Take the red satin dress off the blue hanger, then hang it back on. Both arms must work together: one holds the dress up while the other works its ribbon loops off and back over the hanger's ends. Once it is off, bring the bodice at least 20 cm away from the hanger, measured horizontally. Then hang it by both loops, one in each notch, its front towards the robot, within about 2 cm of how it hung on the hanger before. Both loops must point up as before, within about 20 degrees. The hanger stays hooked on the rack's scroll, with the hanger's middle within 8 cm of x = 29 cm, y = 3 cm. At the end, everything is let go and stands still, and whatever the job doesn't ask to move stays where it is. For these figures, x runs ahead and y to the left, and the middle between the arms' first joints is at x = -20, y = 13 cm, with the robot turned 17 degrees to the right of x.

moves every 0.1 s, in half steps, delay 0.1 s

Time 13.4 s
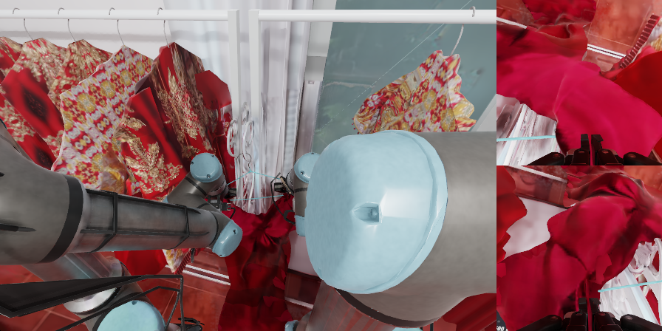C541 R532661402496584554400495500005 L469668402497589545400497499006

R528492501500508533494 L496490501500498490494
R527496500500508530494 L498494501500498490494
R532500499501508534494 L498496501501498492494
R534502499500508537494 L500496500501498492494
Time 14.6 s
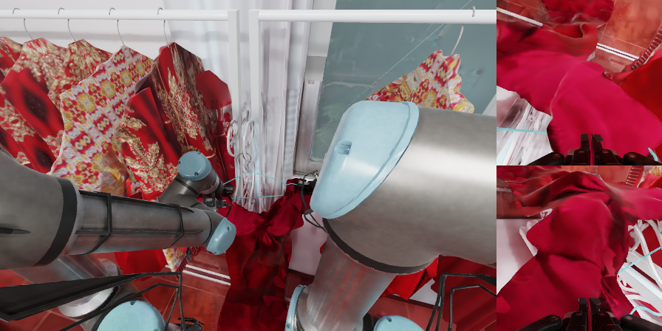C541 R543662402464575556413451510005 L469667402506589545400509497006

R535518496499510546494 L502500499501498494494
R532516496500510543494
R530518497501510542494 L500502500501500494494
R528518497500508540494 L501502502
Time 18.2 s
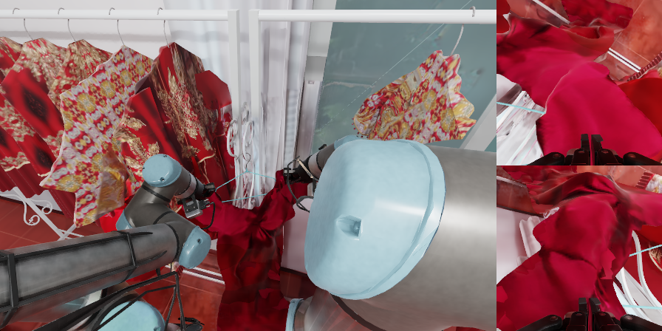C541 R531651405465580549407465491006 L457657392510587548406523477006

R467490502504496482494 L480498503
R474492502505496486494 L482498503
R477494502503498488494 L484500502500500497494
R478496501503498488494 L486500501
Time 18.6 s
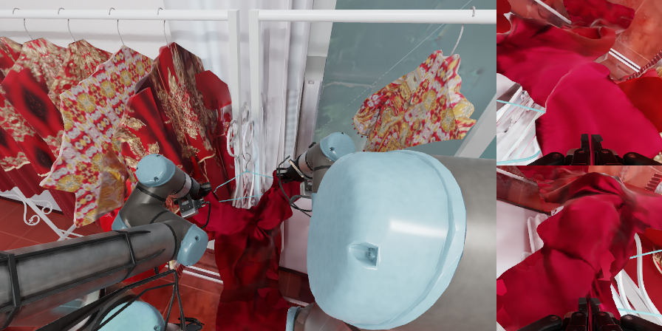C541 R527649405471581550404473489006 L454656392511587548406525477006

R480496500503498488494 L487500502
R482496499502498489494 L487502502500502497494
R482496499502500489494 L488502501
R484496499503500490494 L490502503
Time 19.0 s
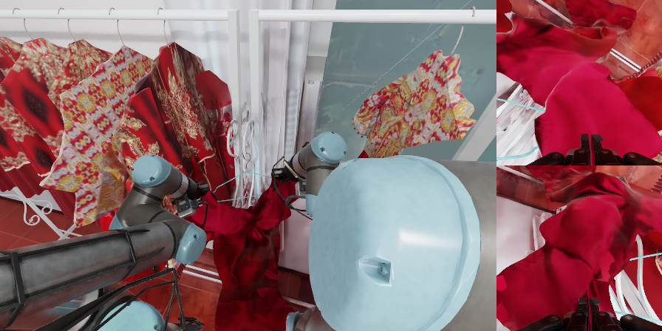C541 R524649405475582551403478488006 L453656392512587549406526477006

R484498499503500490494 L491500502
R486498501502500493494 L491500502
R487498500502500493494 L491500502
R488496501502500493494 L493500500
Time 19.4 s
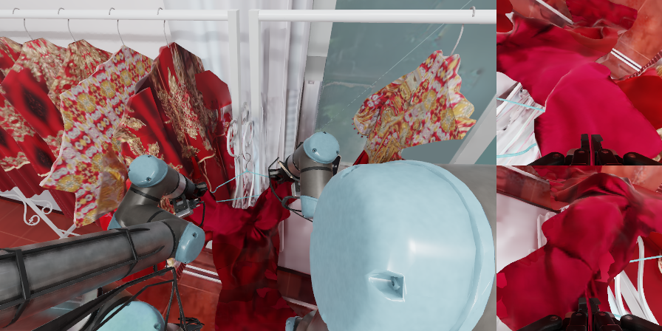C541 R522649405478583551402482488005 L451657393513586549406527477006

R490496500502500493494 L494500502502502499494
R490498500501500494494 L494500502
R490498500 L494500502
R492498499501500494494 L494502502
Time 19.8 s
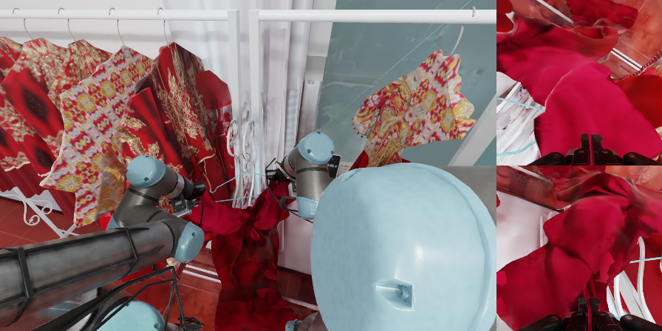C541 R521649404480583552402485487005 L451657393514586549406527478006

R492498499 L494502502
R492498499501500494494 L494502502
R492498499 L494500502
R492498499502500496494 L494500502499502498494
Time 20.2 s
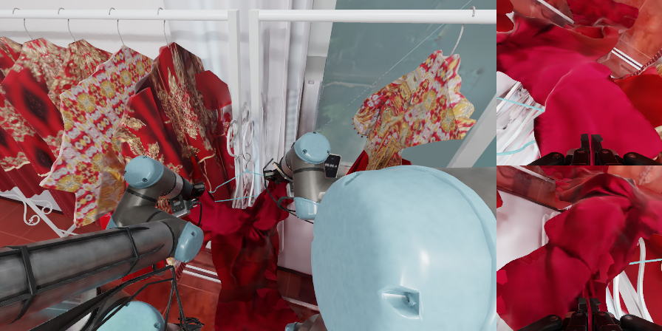C541 R520649404482584552402487487005 L450657393514586549406528478006

R492500499502500496494 L494500502
R493498500504500495494 L497500502
R494498502
R496498501
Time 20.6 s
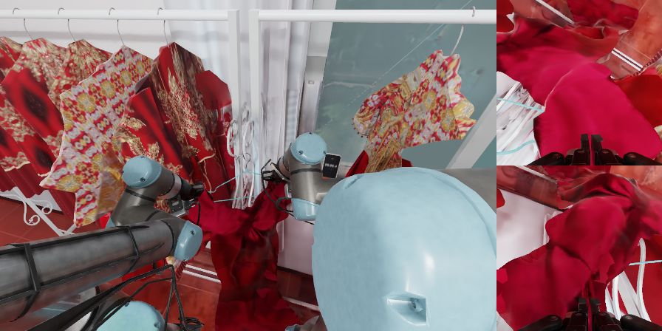C541 R520649404483584552401488487006 L449657393515586549407528479006

hold
hold
hold
hold
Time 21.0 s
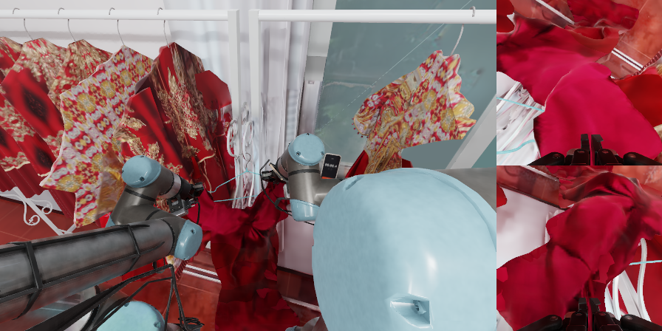C541 R519649404485583553401490487006 L449657393515586549407529479006

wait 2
R495502496499498498494 L495502496
R490504493499498496494 L492502493
R481506492500498493494 L484504492
R473508490500498490494 L477508490
R466508491501498492494 L469510488
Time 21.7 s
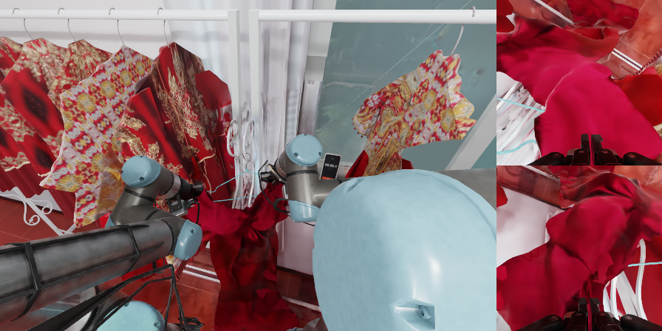C541 R518649403485584553401491487006 L448657393515586548406528479006

R460508490501498492494 L463510488502500499494
R461508492502498493494 L462512489500498497494
R458508491 L459512488
R458508491 L456512488
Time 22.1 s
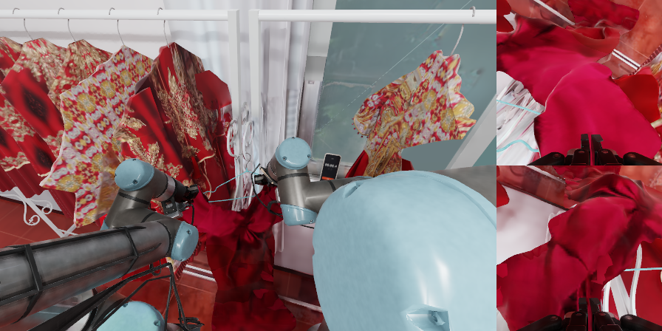C541 R513650402488584553401495486006 L445658392515586549407529479006

R464502482 L463504480
R471496474 L471498472500500500494
R477490470 L478494467
R485488464 L487490460500502503494
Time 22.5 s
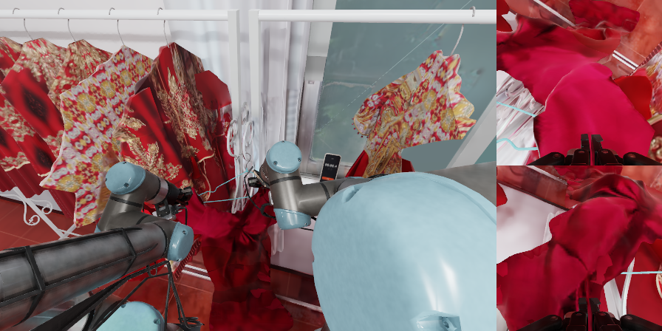C541 R509651400488584554401496485006 L440659390516586549407529478006

R492486459 L493490458499502506494
R495486456 L498488454499502506494
R497486452 L501486454500502507494
R498488461 L501488462
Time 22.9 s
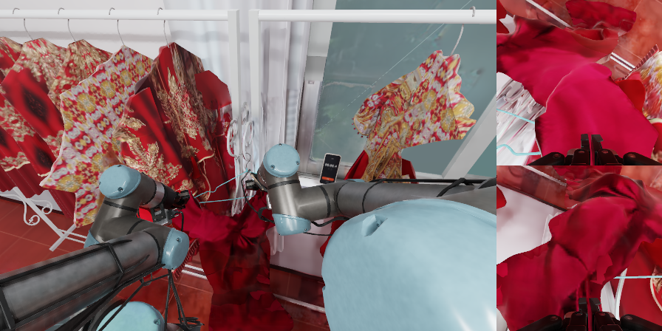C541 R507649396488584554401496485005 L439657385515586549406528479006

R504490462499500498494 L506490461
R510492463 L511492462499500506494
R513492460 L514494459498500507494
R516492458 L519494458498500507494
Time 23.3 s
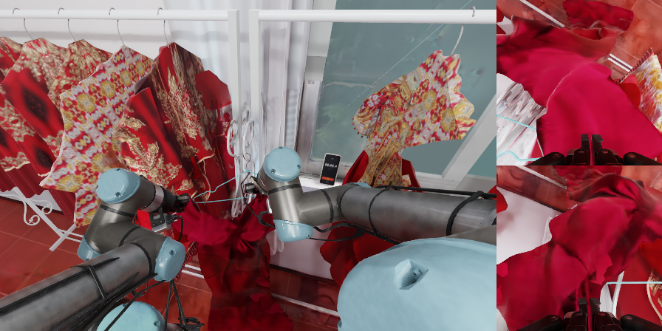C541 R507648391489584553401496485005 L440656380513586549405525480006

R517492460 L520494457498500507494
R521494462 L524496459498500507494
R525494464499498498494 L527496460498500507494
R528496467 L531498462498500507494
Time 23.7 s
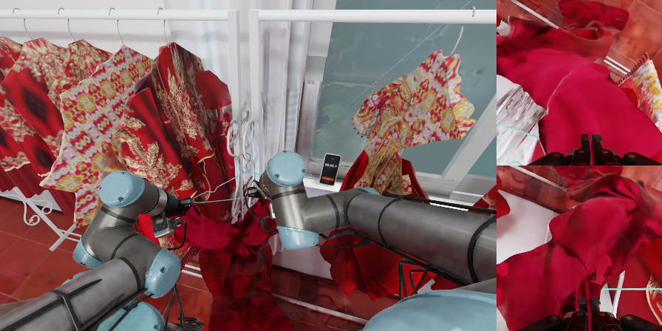C541 R509647386489584553401496485005 L443655376510587548405522480006

R530496470 L532498463498500507494
R530496470 L534498465498500507494
R533496470497498500494 L535498466498500507494
R533496470 L535498466498500507494
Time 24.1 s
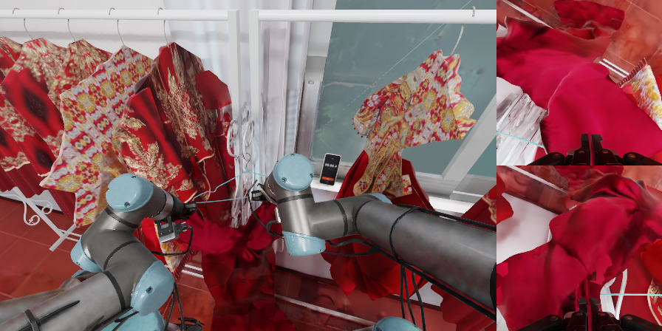C541 R512647383489584553401497485005 L446654372508588547404520479006

R530496473 L532498469498498507494
R531496474500498500494 L533496470499498506494
R531496474500496500494 L534496472499498506494
R534496475 L536496471499498506494
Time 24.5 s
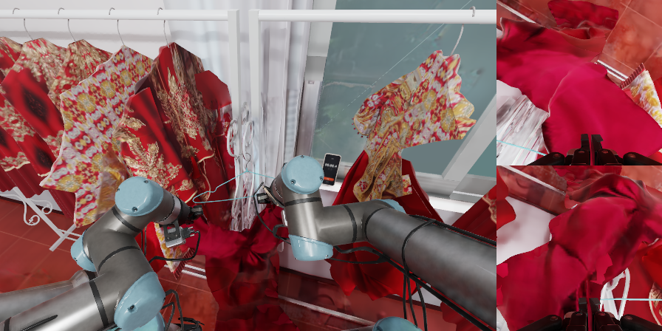C541 R516646379489585552401497484005 L450654368505589546404517479006

R534498475 L538496471499500506494
R534498475 L538496471498500507494
R534498475497498500494 L538496471498500507494
R534498475 L538496471498498507494
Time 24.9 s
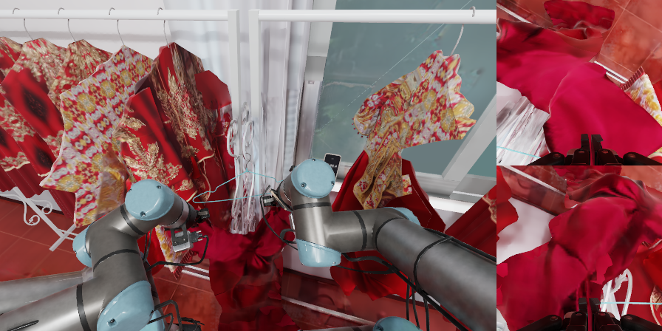C541 R520646376488585552402496482006 L455654364503589545403514478006

R535496476 L538496471496498505494
R535498476497498500494 L538496471
R535498476 L538496471498498504494
R535498476499496498494 L540496473498500504494
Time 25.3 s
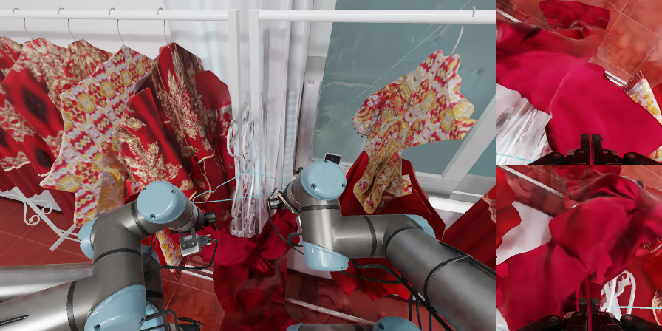C541 R524646373487585551402496482006 L460653360500590544403511478006

R535498476 L540496473498500507494
R535498476 L540496473498500507494
R535498476 L540496473498498507494
R535498476498496501494 L540498473498498507494
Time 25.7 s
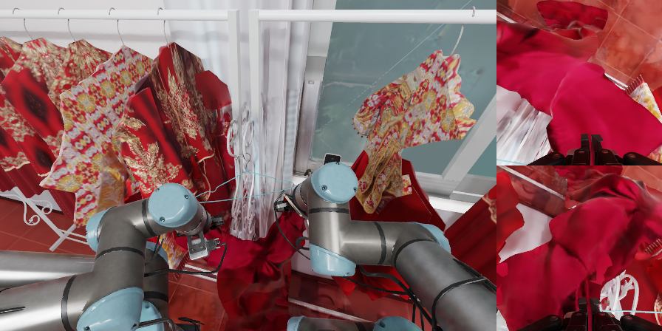C541 R528645370487585551402497481006 L465652357498590543403509478006

R533498478 L540498473498498507494
R534498479 L540498473498498507494
R534498479 L541498474498498507494
R536498478497498500494 L541498474496498505494
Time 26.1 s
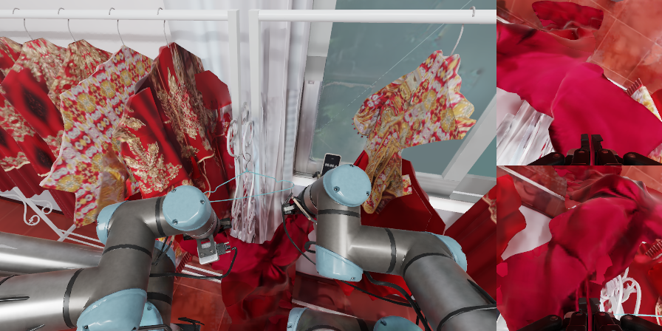C541 R532645368486585550402496479005 L469652354495590542403506477006

R536498478 L541498474
R536498478 L542498473496500505494
R533498478499496498494 L540498473
R532498479 L538498474498500507494
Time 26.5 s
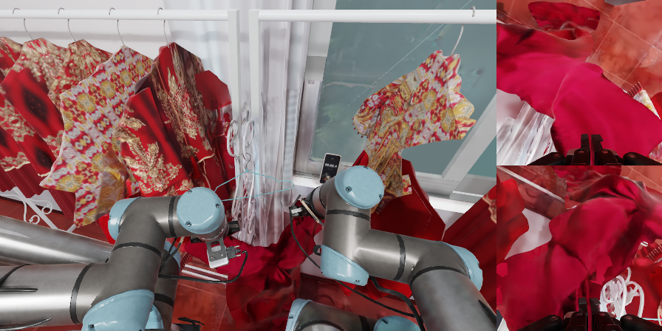C541 R536645365486586549402496479005 L474652351493591541403504476006

R530498480 L535498476
R525498484 L530498480
R524498485 L528500481498498504494
R522498486 L525500484
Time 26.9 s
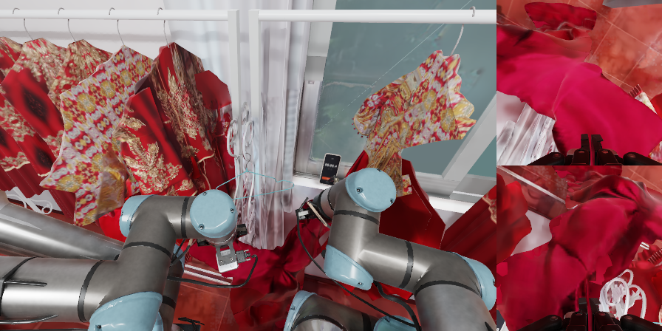C541 R540644363486586549403497477005 L479651348491591541403501477006

R520498487498498501494 L524500485
R519500488 L522500486498498504494
R517500490 L520500487
R516498491 L519500488
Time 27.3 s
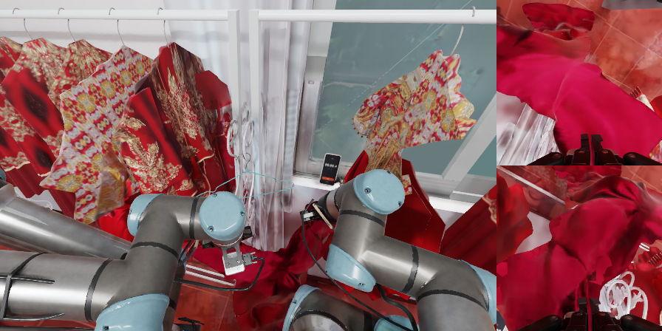C541 R542644362485586548403497477005 L481651346490591540403500476006

R514496492 L517500490
R512496493 L516500491
R512496493 L516500491498500501494
R511498494 L514500492
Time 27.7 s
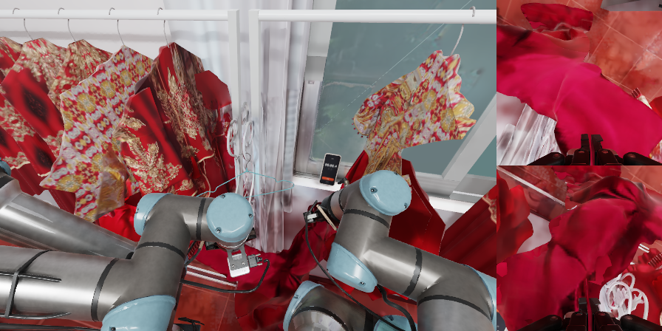C541 R544644360485586548403496477005 L483651345489591540403499476006

R509498496 L512500493
R509498496 L511500492
R508498497 L510500493
R508498497500498500494 L510500493498500501494
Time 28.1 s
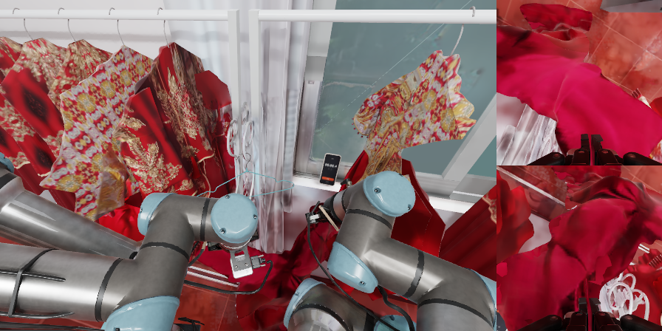C541 R545644360485586548403496476005 L485651345489591540403498476006

R508498497 L508500494
R508496497 L508500494
R508496497 L508502494
R508496497 L508502494
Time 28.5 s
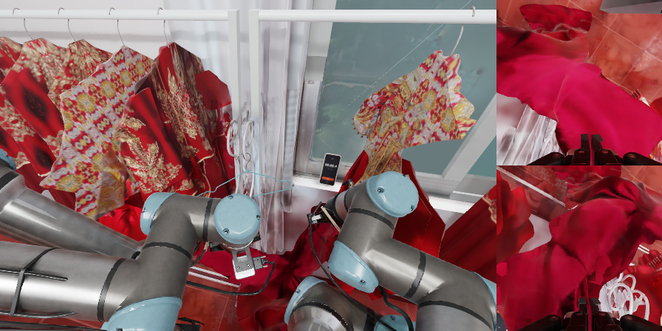C541 R546644359485587548403496476005 L486651344488591539403498476006

R506496498 L508502494
R506498498 L508502494498498501494
R506498498 L508500494
R508498497 L509500496
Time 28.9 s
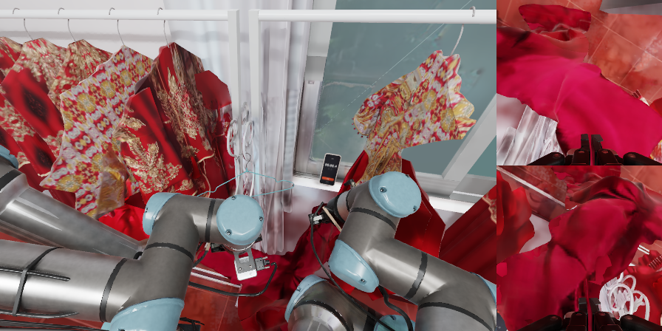C541 R547644359484587548403496476005 L487651343488591539403497476006

R506498498 L506500495
R503498498 L505500496
R502496499
hold
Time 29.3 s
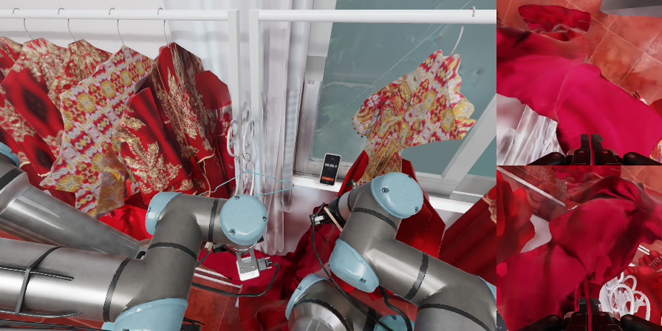C541 R547644359484587548403496476005 L487651343487591539403497475006

hold
hold
hold
hold
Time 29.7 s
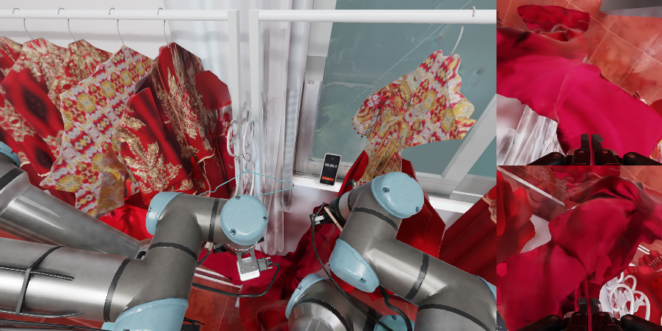C541 R547644359484586548403496476006 L488651343487591539403497475006

hold
hold
hold
hold
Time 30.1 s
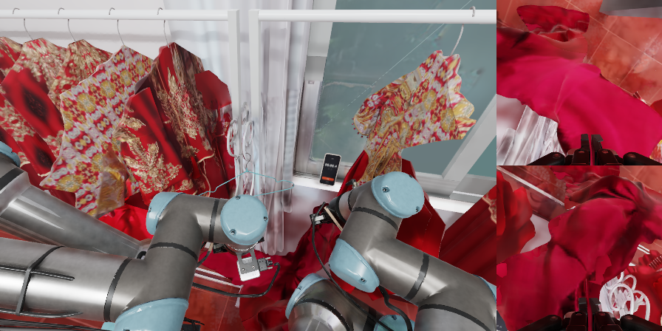C541 R547644359485586548403496476006 L488651342487591538403497475006

hold
R492502506 L489502508
R483502510 L478502514502502499494
R475504514 L469502518
R469506516500502500494 L462504523503502498494
R465506516 L456504525
R463506518 L455504527502502496494
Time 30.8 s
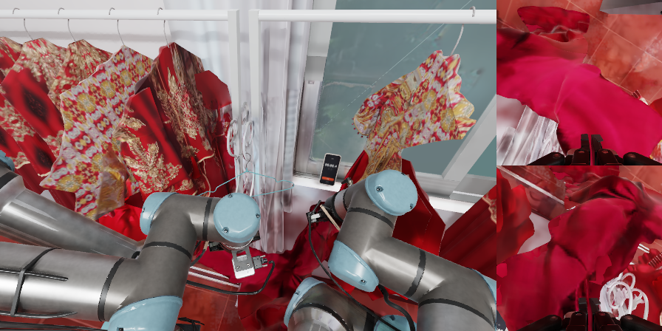C541 R545644360485586548403496476006 L485651344488591539403498476006

R462506519500504500494 L455504527
R471506514 L463504520
R471506514 L464504522502502496494
R471506514 L464504522
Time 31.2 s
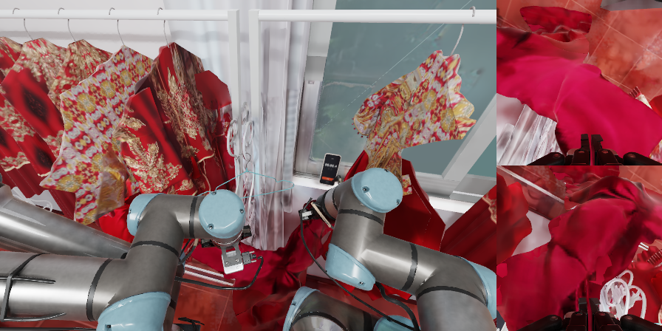C541 R541644363485586549403497477005 L480651347490591540403500476006

R468506517 L461504524502502496494
R466506518500504500494 L459504526
R464504519 L456502525504500495494
R463504520 L455502527
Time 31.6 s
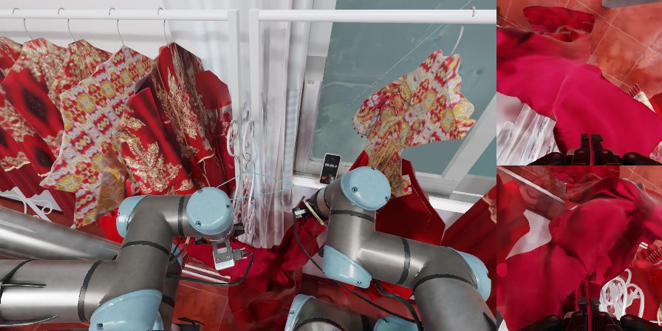C541 R537644364486586549403496478005 L476652350492591540403501477006

R463504520 L455502527504500495494
R463504520500504500494 L455504527
R472504516 L464504522
R472504516 L464504522502502496494
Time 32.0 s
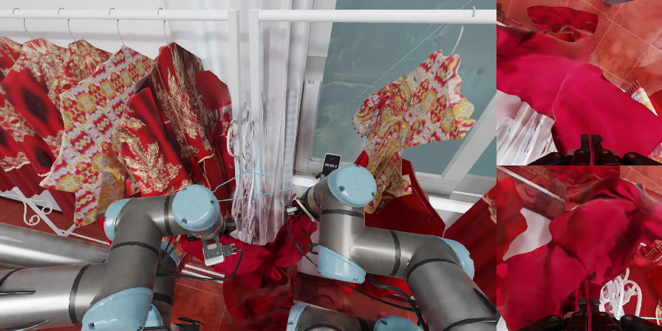C541 R533645367486586549402496479005 L471652353494591541403504477006

R472502516 L465504524
R470502520502502499494 L462504526502502496494
R468502521 L460504527504502495494
R467504522503502500494 L458504527504502495494
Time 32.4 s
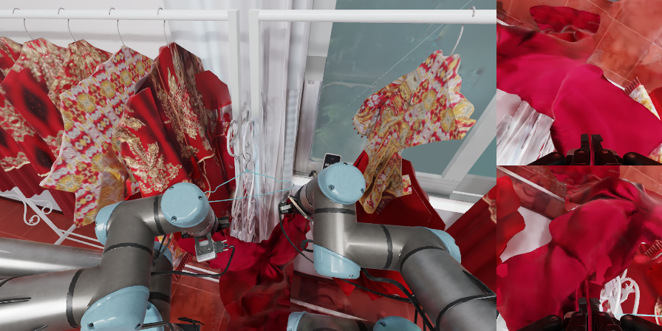C541 R530645369487586549402496480005 L467652355495591542403505478006

R464504522 L458504527504502495494
R464504522501504502494 L456504528504502495494
R464504522 L456504528
R473504518 L466504521
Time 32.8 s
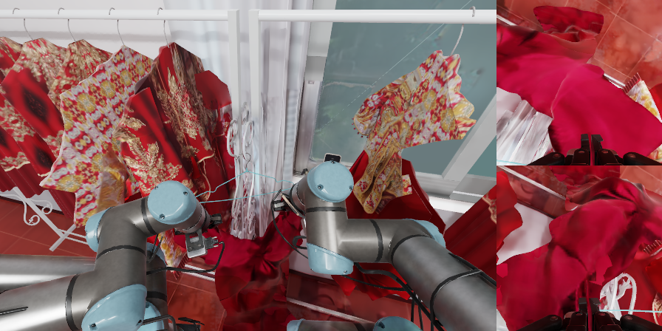C541 R526645371487585550402497481005 L463652359498590543403508479006

R473504518 L467504522501500494494
R473504520 L466504525
R471504522500502500494 L465506526501500494494
R468504524 L462506529502500493494
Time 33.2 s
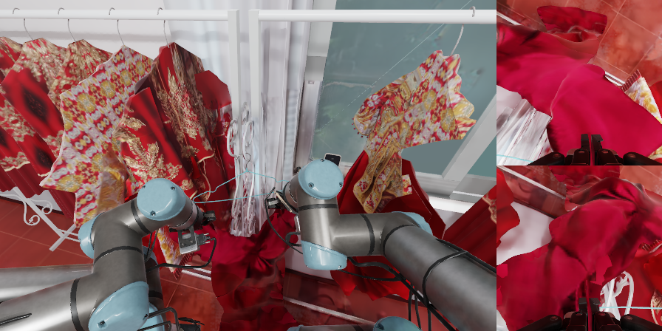C541 R522646374487585551402496482005 L458653362500590544403510479006

R469504526502504499494 L460506530502500493494
R469504526 L460506530504500495494
R468504527 L460506530504502495494
R472504523 L463506528
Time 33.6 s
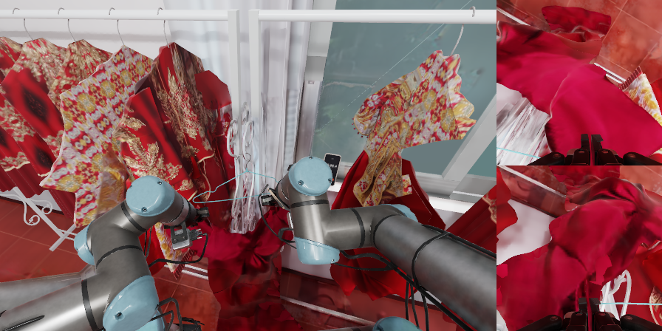C541 R518646377488585551402496483005 L454653365502590544403513479006

R474504525 L464506529502502496494
R475504526500502500494 L466506531501500494494
R474504529 L467506532502500493494
R476504531 L465506534502500493494
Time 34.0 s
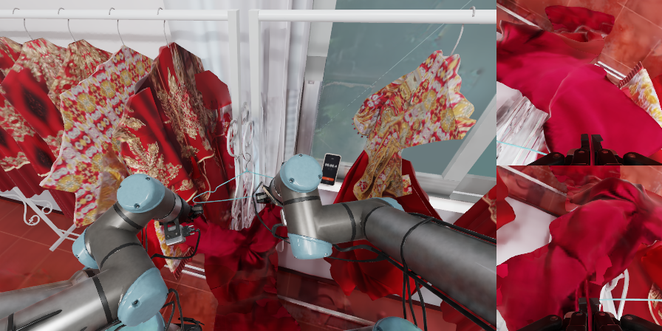C541 R515646380488585551401497484005 L450654369504589545403515480006

R475504534500502500494 L466506535502500493494
R477504532503502500494 L466506535502500493494
R481506534 L470508537502500493494
R486506538 L476508538501498492494
